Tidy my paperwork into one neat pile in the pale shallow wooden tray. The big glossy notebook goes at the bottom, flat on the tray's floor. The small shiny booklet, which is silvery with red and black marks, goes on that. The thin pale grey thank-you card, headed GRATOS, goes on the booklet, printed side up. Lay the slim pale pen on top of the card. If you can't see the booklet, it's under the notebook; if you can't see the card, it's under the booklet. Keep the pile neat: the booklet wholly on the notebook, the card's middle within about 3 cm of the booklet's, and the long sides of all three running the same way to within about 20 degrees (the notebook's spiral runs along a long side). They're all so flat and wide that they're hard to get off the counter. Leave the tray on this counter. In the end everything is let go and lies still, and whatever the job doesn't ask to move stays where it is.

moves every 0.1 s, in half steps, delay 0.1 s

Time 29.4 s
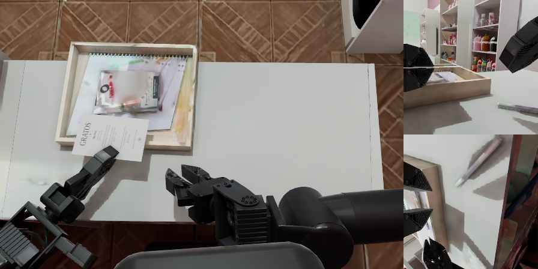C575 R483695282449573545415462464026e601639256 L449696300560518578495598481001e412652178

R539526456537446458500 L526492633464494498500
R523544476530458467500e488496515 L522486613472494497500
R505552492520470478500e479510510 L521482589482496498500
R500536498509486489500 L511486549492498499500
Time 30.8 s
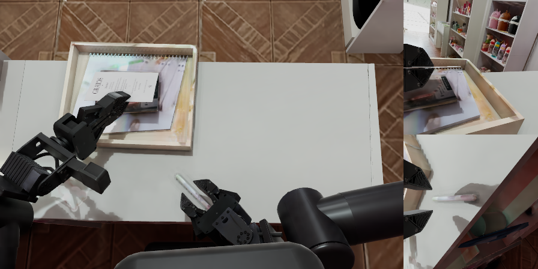C575 R489704275453576546430500429031e600636261 L454695327556538573497590456001e411661198

hold
L502518504
L503536508504500502500
R502528500500500500494 L503540506
R506554501500502500494 L504530504502502502500
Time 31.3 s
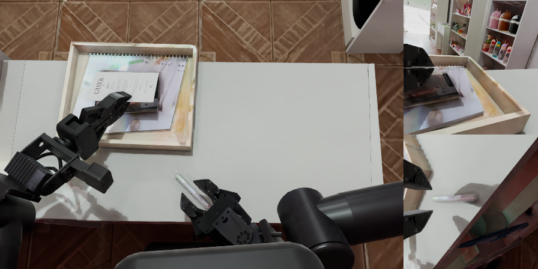C575 R489705275453575546430500429031e600636261 L454699328556537574497590457001e411661199

R511554495498502498493 L503510506498502502514
R507536495 L502496504494500501512
R502514498498500500475 L500502496488500501515
R500504498498500500476 L500520484480500500509
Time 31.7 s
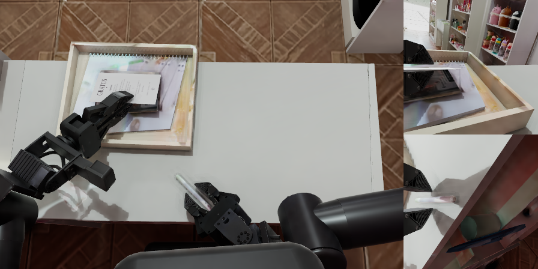C575 R490713275453576546429500429016e600639259 L454702328556541572496588453012e411662201

R500500500500500500485 L498522482474500501508
R502500500500500500493 L502514484472500501505
R497468506500500500493 L503506488472500501500
R495436512500500500493 L503502490472502501500
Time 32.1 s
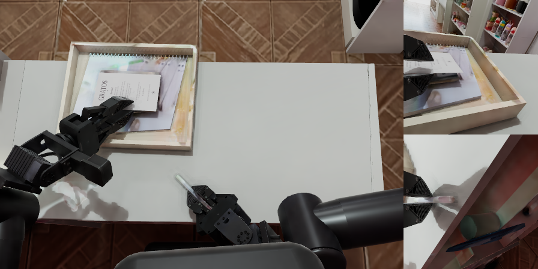C575 R490713274454576545430499429008e599638260 L454706325556554563496578437019e411662201

R468412551504488500493 L502498484476502501500
R447414581504476500493 L500496480478500502500
R427436617508468503493 L492456477488500501500
R424466629506462503493 L484414478
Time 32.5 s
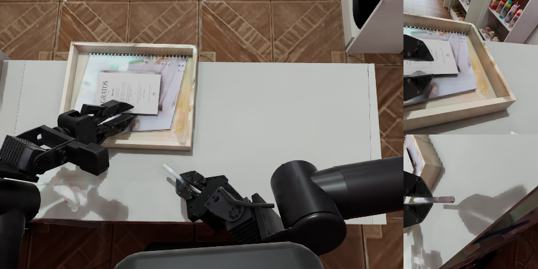C575 R480699285446576536442498419008e594629270 L454703320556565552495565424020e410661201

R426484633506460499493 L450424457
R426484633506460499493e424456554 L427452430
R424488627504462500493e417462547 L409478412498498504507
R424490625504466500493 L407484410498500504507
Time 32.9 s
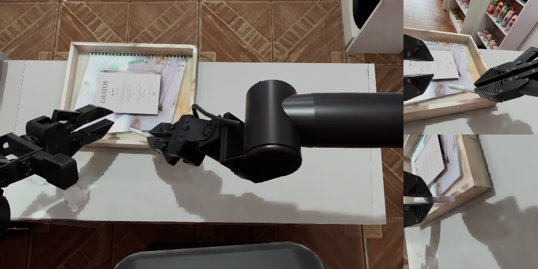C575 R467697305438576521466498406008e582620281 L444691311556563553495566425021e406656193

R429504619504476498493 L407488408498500502508
R434518612502486498493 L405488409496498502505
R449526583502494498493 L421494425496496504505
R463524562 L439498445
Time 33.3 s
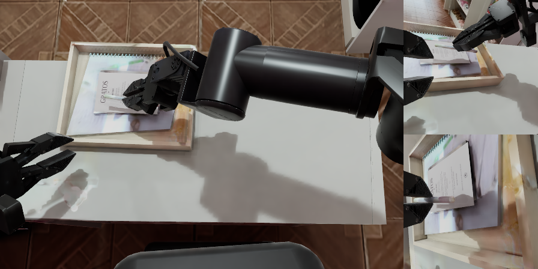C575 R451700329436576511482499402008e562616286 L425686293556564553495566425029e402647180

R481514528 L471500469
R495506508 L487504489
L498502496
hold
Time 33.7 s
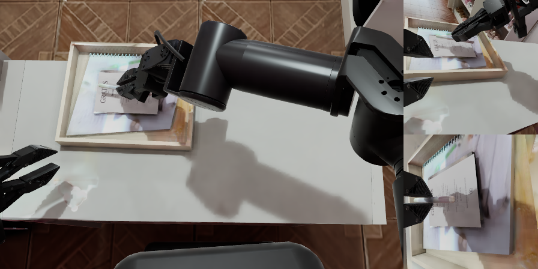C575 R449702332436576512482500402008e555617286 L422686290555565553495566425031e402644176

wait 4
R500520502
R502538504
R500540502
R498526500
R496510500500498500518
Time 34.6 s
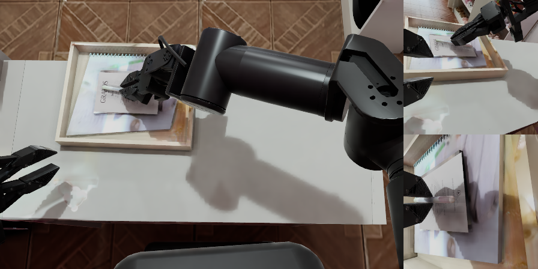C575 R449707333436576512482500402008e554619285 L421686289555565553495565425031e402644176

R498502500500498500518
R498498500500500500515
R498498500500500500506e502508496
Re502508496
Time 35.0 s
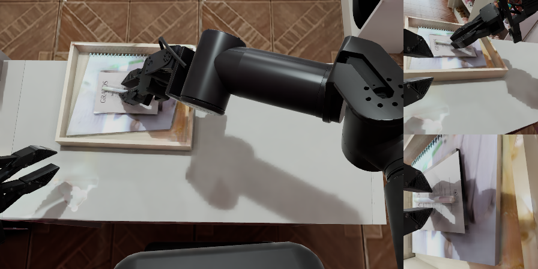C575 R450708333436576511483500402024e553620285 L421686289555565553495565425031e402644176

R496498498
hold
hold
hold
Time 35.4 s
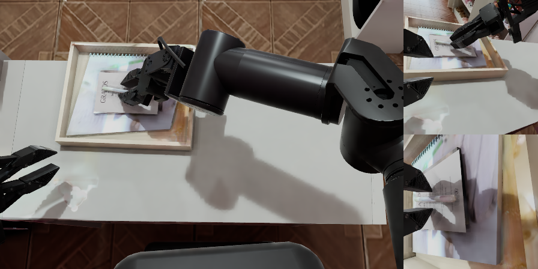C575 R449708333436576511483500402024e554620285 L421686289555565553495565425031e402644176

R504472500
R508446499
R528418485
R548408467
